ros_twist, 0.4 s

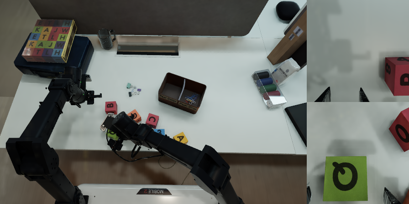R 290 172 67, 24 57 -79, 92 -40 -1, 75. L 423 316 106, 26 1 -97, 6 -100 0, 28. Camera 55 -1 895, 42 2 -91, 3 -100 0

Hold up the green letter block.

right_twist: {linear: {x: 0.006, y: 0.013, z: -0.041}, angular: {x: 0.00, y: 0.00, z: 0.00}}
right_gripper: {position: 0.076}
left_twist: {linear: {x: 0.000, y: 0.000, z: 0.000}, angular: {x: 0.00, y: 0.00, z: 0.00}}
left_gripper: {position: 0.028}
